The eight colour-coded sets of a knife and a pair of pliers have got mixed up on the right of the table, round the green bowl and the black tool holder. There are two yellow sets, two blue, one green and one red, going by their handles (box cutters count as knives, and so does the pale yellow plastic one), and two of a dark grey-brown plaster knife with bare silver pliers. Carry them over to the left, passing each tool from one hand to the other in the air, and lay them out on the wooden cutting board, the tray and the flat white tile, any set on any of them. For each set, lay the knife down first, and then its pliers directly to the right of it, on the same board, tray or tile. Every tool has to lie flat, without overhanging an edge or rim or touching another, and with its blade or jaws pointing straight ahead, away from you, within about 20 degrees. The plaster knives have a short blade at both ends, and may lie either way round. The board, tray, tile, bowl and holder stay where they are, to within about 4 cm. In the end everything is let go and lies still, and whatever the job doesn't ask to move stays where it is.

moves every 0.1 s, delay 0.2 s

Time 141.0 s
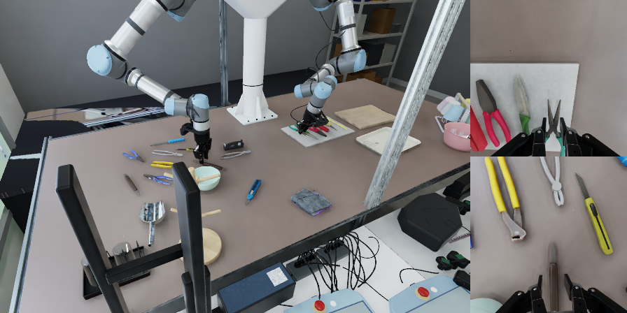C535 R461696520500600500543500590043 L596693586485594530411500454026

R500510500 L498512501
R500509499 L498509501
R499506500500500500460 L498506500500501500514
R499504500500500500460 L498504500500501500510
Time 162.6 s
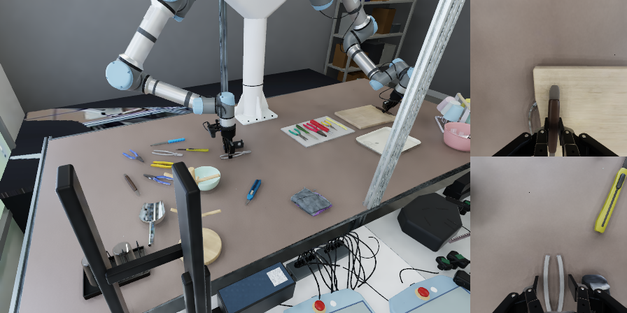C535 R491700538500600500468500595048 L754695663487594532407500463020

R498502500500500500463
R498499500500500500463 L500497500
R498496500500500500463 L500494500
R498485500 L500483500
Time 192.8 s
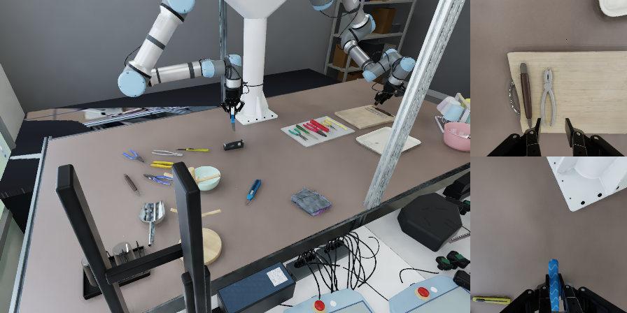C535 R499670588501600500600499508019 L738681661488594532407500464045

R599477515500457500490
R598469516500458500490
R594463516500459500490
R589458516499461501490
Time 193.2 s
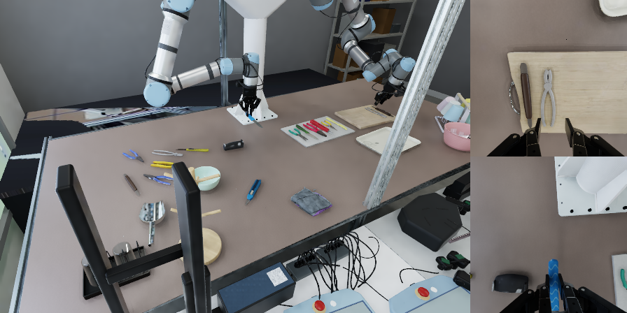C535 R523667591501600500591499542019 L738681661488594532407500464045

R582455516499463501490
R574454515499466501490
R564456514500470500490
R554460512500474500490
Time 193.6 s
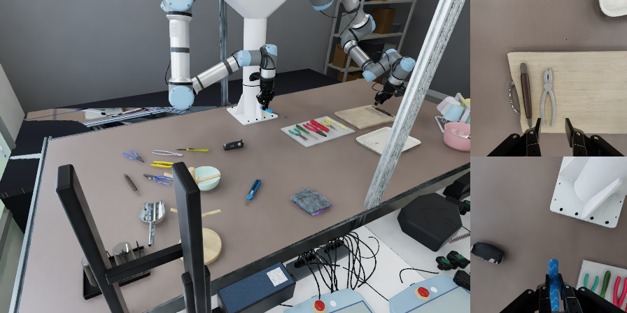C535 R544658595500600500572500569019 L738681661488594532407500464045

R542466510500480500490
R530474507500485500490
R519483504500491500490
R511490502500495500490
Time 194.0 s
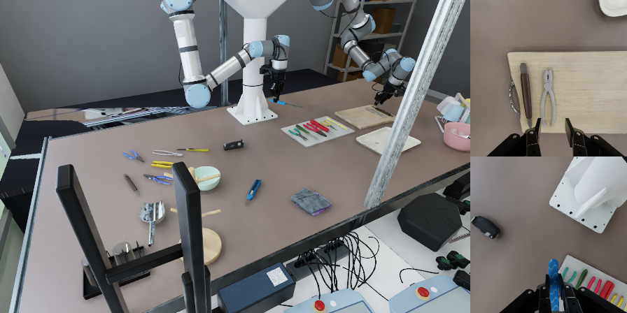C535 R558648598500600500555500584019 L738681661488594532407500464045

R506495501
R503498500
hold
hold
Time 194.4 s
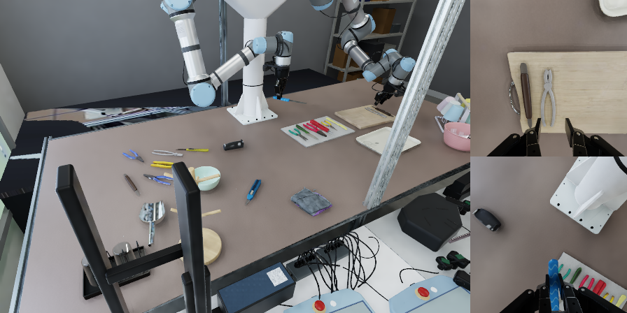C535 R562645599500600500550500587019 L738681661488594532407500464045

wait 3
L498499496
L492498487500499499500
L482497472500497499500
L468494454499495498500
L453491435499493497500
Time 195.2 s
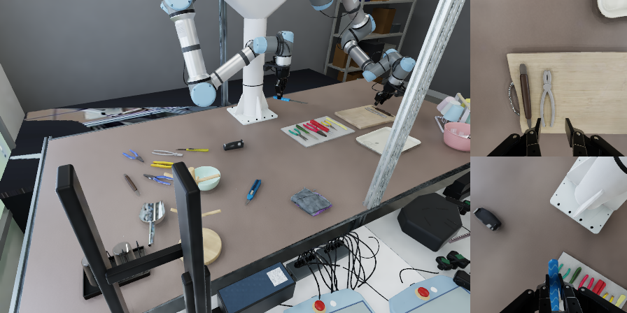C535 R562645598500600500549500587019 L737681660488594532407500464045

L435488419498491496500
L418484406498489496500
L432486425498491497500
L418483419498489497500
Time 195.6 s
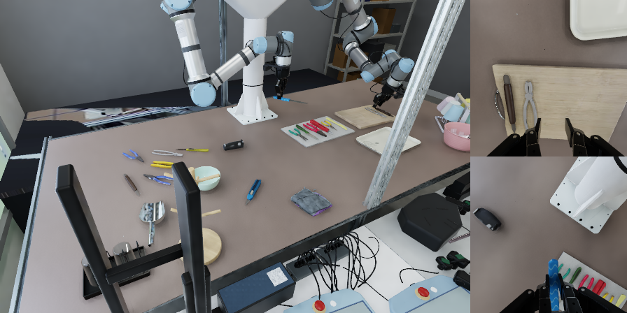C535 R562645598500600500549500587019 L727679646488595530409502459045

L403479415498488497500
L419482433498490498500
L401477426498488498500
L384471424498486499500
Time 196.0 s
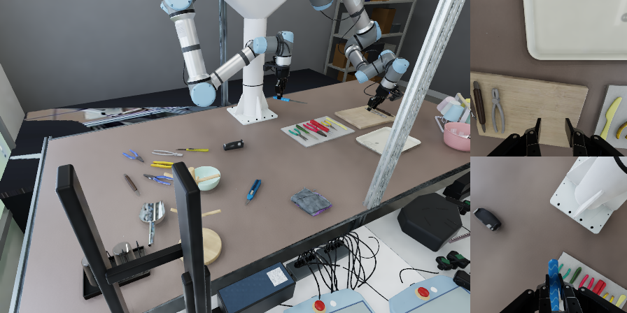C535 R562645598500600500549500587019 L707675626488595528413504451045

L404475440498489499500
L385468437498487499500
L370461439498485500500
L394468453499488500500
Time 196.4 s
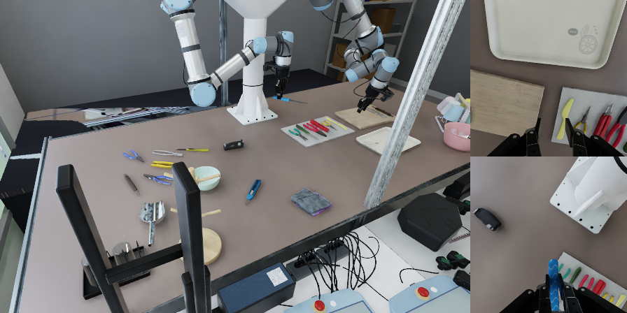C535 R562645598500600500549500587019 L683670609487596525419504442045

L378460454499486501500
L368454458499485502500
L393462469499488502500
L381454472499486502500
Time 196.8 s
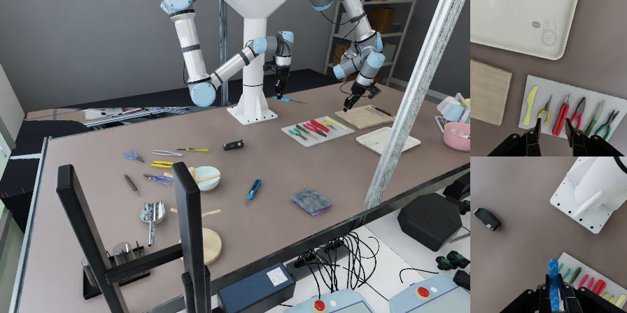C535 R562645598500600500549500587019 L655662596484596522426503433045

L376449478500485503500
L401458485500488503500
L395453489501488503500
L395450494501487504500
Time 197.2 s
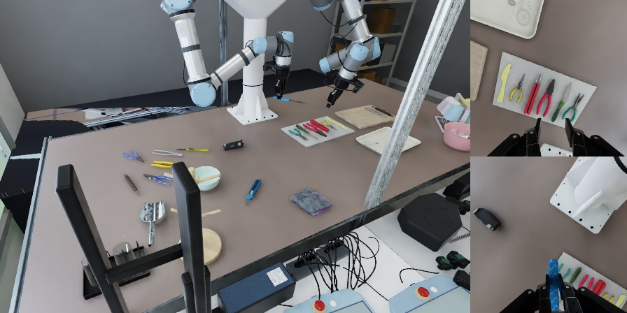C535 R562645598500600500549500587019 L626651589480596519434501425045

L392446498502487504500
L395445502502487504500
L407448505502488504500
L424456506502490503500
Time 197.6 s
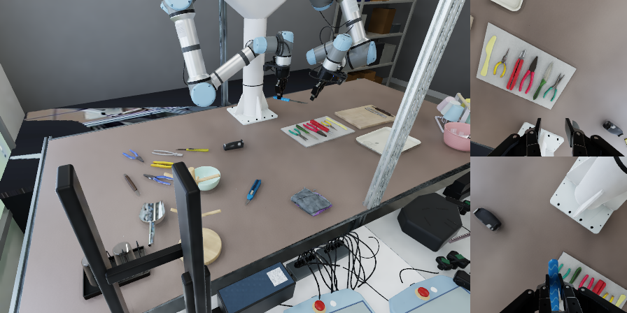C535 R562645598500600500549500587019 L601640587475595518442500418045

L445467506502493503500
L464478504501495502500
L479487503
L489493502
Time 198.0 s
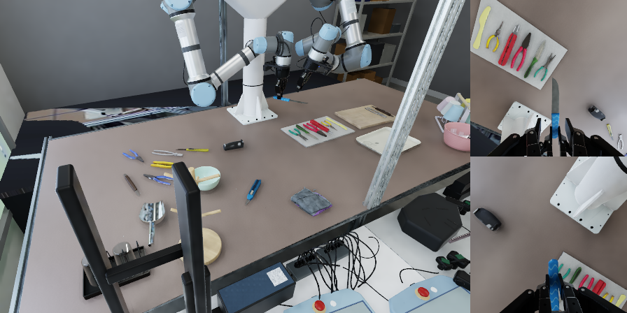C535 R562645598500600500549500587019 L582629589471594517449500414045

L495496501
L497498501
hold
hold
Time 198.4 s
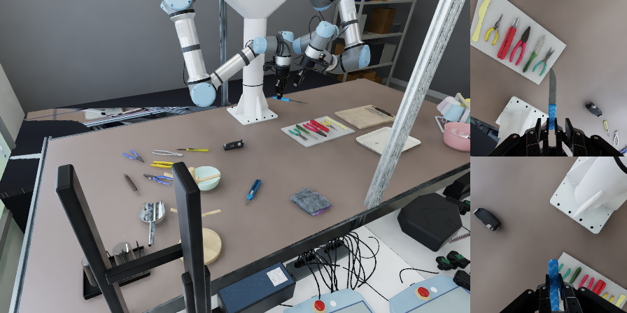C535 R562645598500600500549500587019 L578627589470594517451500413045

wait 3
R506485497
R512471494
R518457491
R522447488
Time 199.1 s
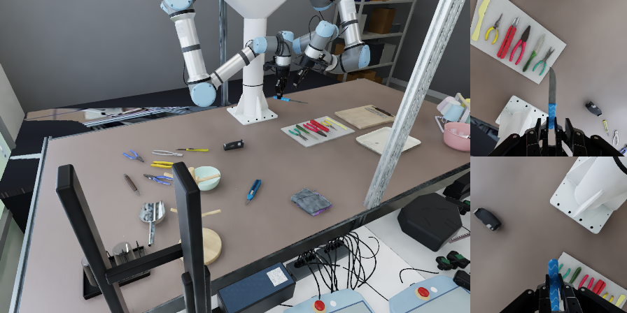C535 R562644599500600500549500587019 L578626589470594517451500413045

R520449489
R518452490
R513463492
R509473494
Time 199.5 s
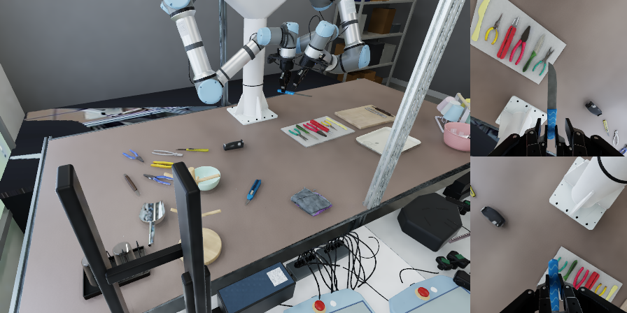C535 R567633596500600500549500587019 L578626589470594517451500413045

R505483496
R503490497
R501495498
R501497498
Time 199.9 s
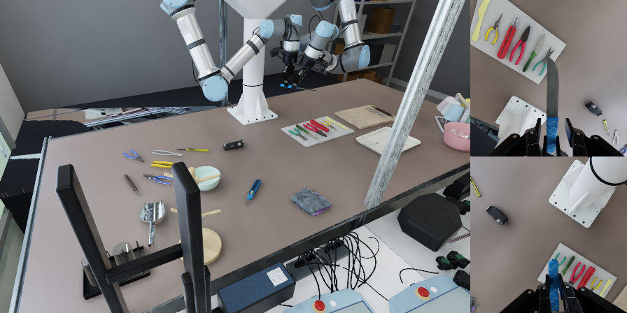C535 R569626595500600500549500587019 L578626589470594517451500413045

R500498498
R500499498
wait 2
L501500500500500500460
L501500500500500500460
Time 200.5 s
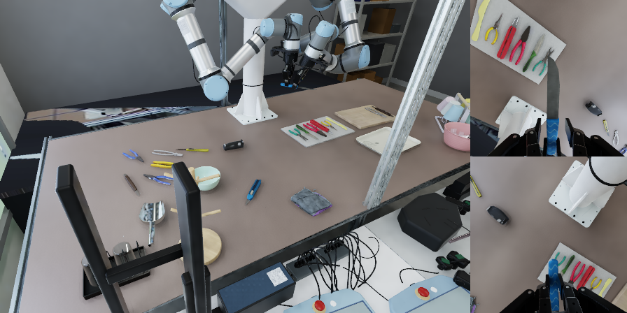C535 R569625595500600500549500587019 L578626589470594517451500413045

L501500500500500500460
hold
L501500500500500500466
L500500500500500500479
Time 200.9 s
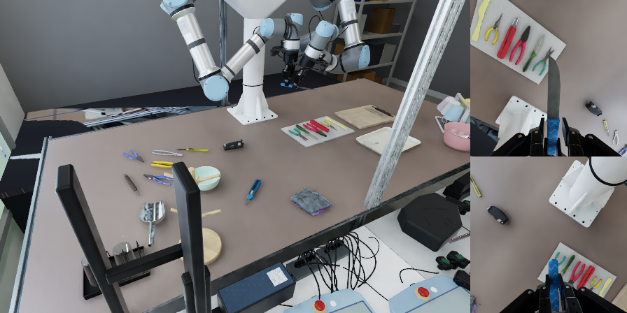C535 R569625595500600500549500587019 L578626589470594517451500413027

L500500500500500500479
R500500500500500501517 L500500500500500500479
R500500500500500501517
R500500500500500501517
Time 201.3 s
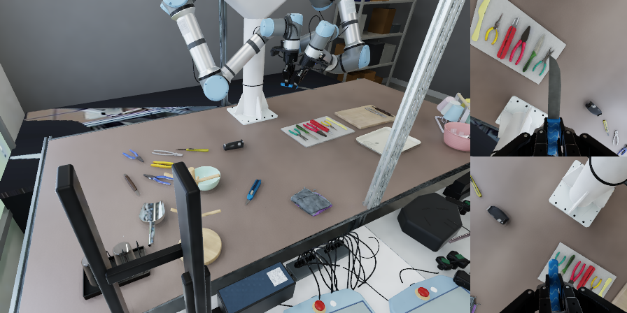C535 R569625594500600500549500587019 L578626589470594517451500413021

R500500501500500501517
R500496501500500500508
R501492501
R500482501
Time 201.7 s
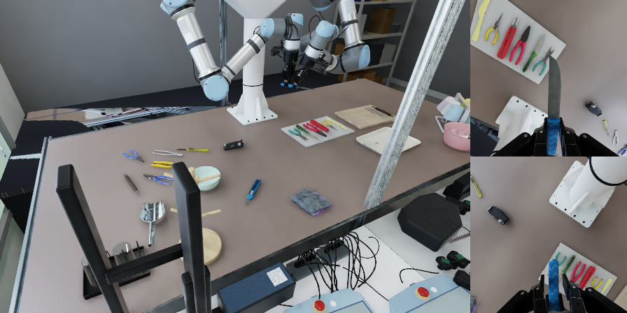C535 R569625594499600500549500587036 L578626589470594517451500413021

R500473501
R500468501500500500538
R500466501500500500538
R500473501500500500538
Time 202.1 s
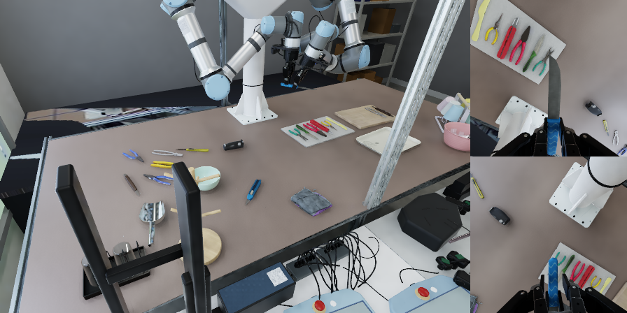C535 R569621594499600500549500587036 L578626589470594517451500413021

R500481500500500500537
R500489500500500500521
R500494500500500500505
R500497501
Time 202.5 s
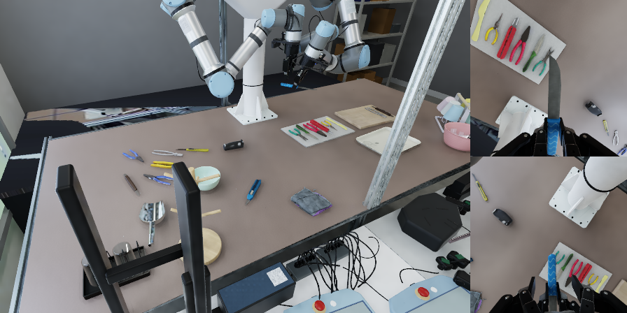C535 R569615594499600500550500587071 L578626589470594517451500413021

R500498501
hold
hold
hold
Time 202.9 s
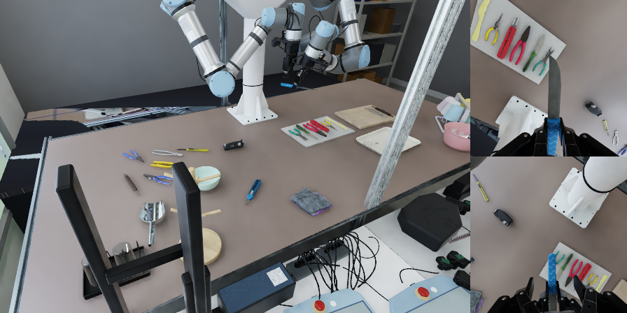C535 R569614594499600500550500587073 L578626589470594517451500413021

hold
L504503500
L515511499500502499490
L532523498499505499490
L554537497499508498490
L578553499498511497490
L601565503498514496490
L623575510498516496490
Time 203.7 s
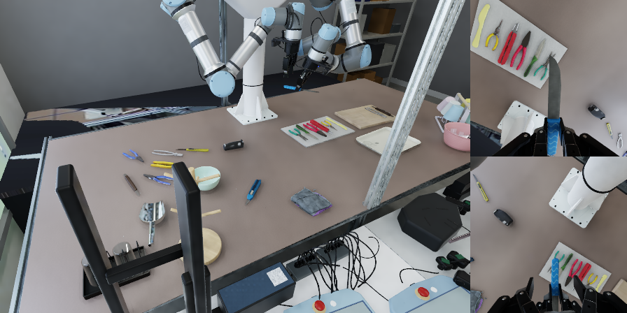C535 R569614594499600500550500587073 L584631589471594517448500415021

L601561510499513497490
L616565518499515497490
L630568529500516497490
L606554526500513498490
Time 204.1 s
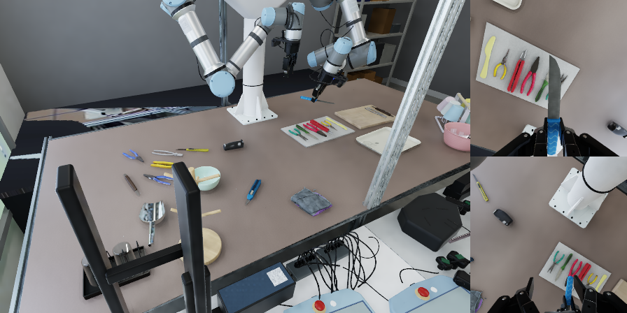C535 R569614595499600500550500587073 L609647590476595519438500421021

L624558539500515498490
L592542531500511499490
L612548546501514499490
L630552562501516499490
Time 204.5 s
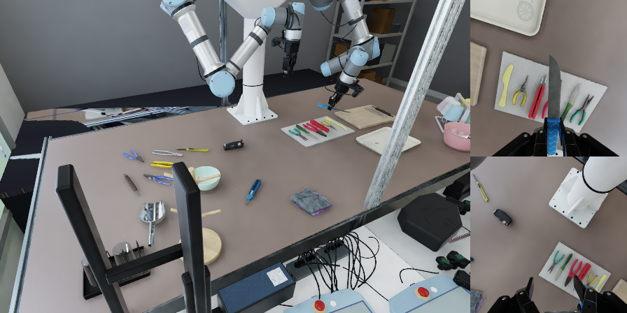C535 R569614595499600500549500587073 L637661596480596521429501429021

L608542554501513499490
L622544570502515500490
L589531554501511500490
L601533570502512501490
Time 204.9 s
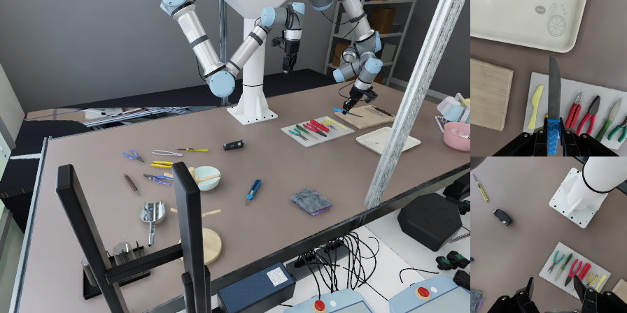C535 R569614595499600500549500587073 L664672607484596524421502438021

L609533585502514502490
L589526571502511501490
L593525584502512502490
L590522590502512502490
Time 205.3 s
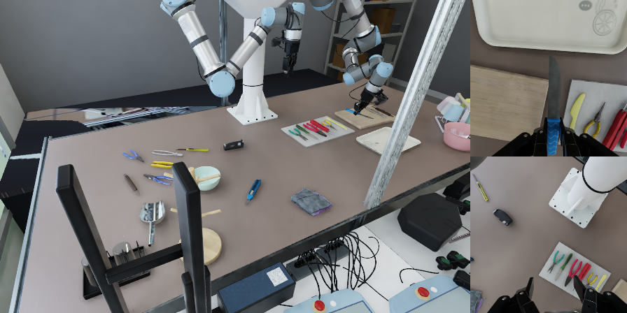C535 R569614595499600500549500587073 L688680623486595527415502447021

L570517573502509502490
L568515577502509502490
L561513574502509502490
L554510569501508502490
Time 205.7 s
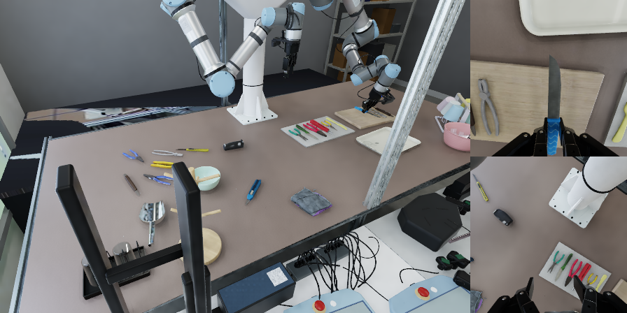C535 R569614595499600500550500587073 L709686642487595529411502455021

L542508556501506502490
L528505539501504502490
L517503524
L509502513
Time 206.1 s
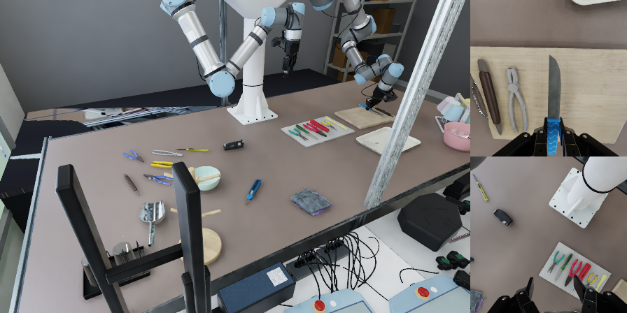C535 R569614595499600500550500587073 L722688658487594531408501461021

L505501506
L502501503
L501501502
hold
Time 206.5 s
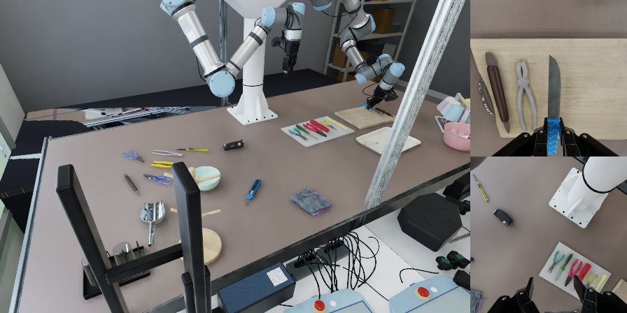C535 R569614595499600500550500587073 L725689662487594532407500463021

hold
R500501498
R500505494500503500500
R499511487500507500500
R498518478499512500500
R495526468499518500500
R492534458499523500500
R488542448499529501500
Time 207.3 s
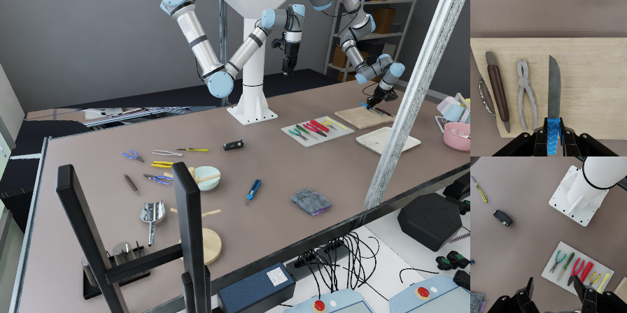C535 R569616592499600500554501584073 L726689662487594532407500463021

R483548438499534501500
R477554428498538501500
R470558419498543501500
R462561411498546501500
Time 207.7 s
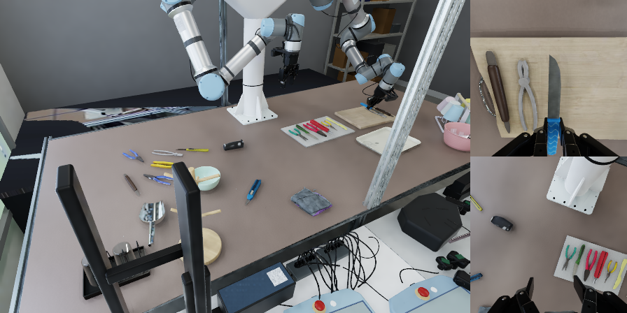C535 R566625580498600499571502570073 L726689662487594532407500463021

R453564404498550500500
R443565399498553500500
R453550421498541500500
R445549419498543500500
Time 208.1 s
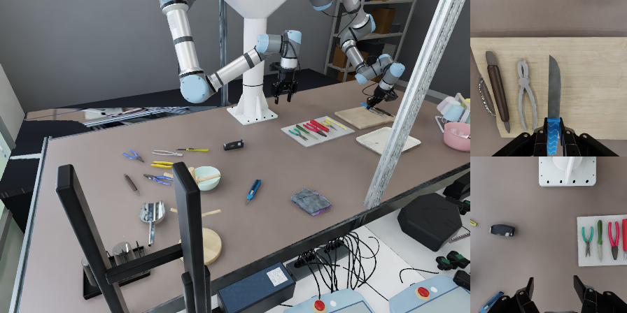C535 R558640560497600498592504539073 L726689663487594532407500463021

R435549415498546500500
R421552407497551500500
R434541425498542499500
R423542423498545499500
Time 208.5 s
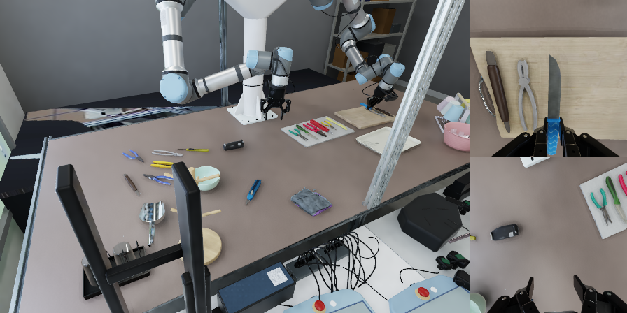C535 R544653539496600498600504502073 L726689663487594532407500463021

R412542422498547499500
R396543417498553499500
R415534435498542499500
R405533436498545499500
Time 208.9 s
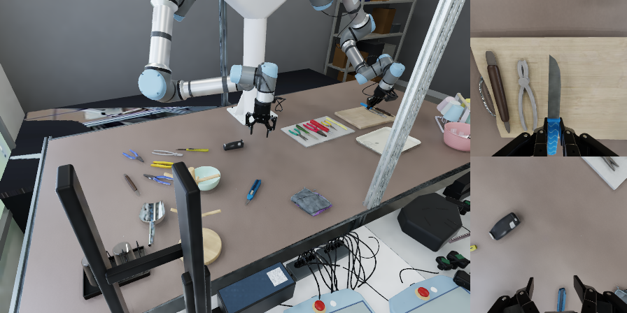C535 R525664520495600498593504464073 L726689663487594532407500463021

R396531439498547498500
R382531440498551498500
R404524454499541498500
R397522458499542498500
